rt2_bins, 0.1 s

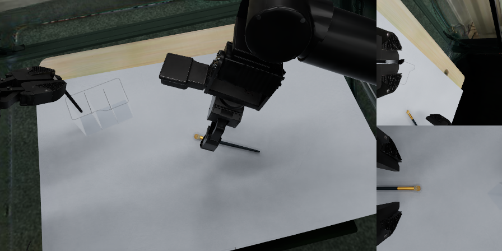R 429 -73 79, 8 16 -98, 89 -45 0, 51. L 547 214 184, 37 -76 -54, -86 -50 11, 6. Camera 169 34 718, 40 -9 -91, -22 -98 0

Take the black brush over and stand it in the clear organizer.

0 129 128 129 128 127 128 95 128 128 118 128 128 128 255
